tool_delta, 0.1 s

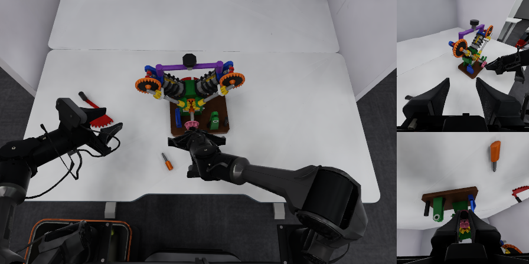R -6 741 304, -18 76 63, -98 -16 -8, 17. L -220 612 291, 59 48 64, 74 0 -68, 57. Camera 849, 1 92 39, 100 -2 0

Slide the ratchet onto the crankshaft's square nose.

R497499497493499506483 L500500500500500500501
